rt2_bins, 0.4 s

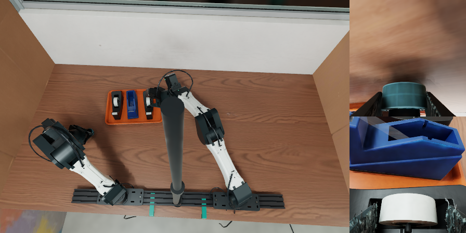R 496 168 64, 4 87 -49, 95 12 30, 60. L 307 479 22, 50 -28 -82, 48 88 -1, 37. Camera -107 17 1025, 47 1 -88, 4 -100 1

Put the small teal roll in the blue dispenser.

0 127 119 147 127 129 128 92 130 125 169 131 124 116 255
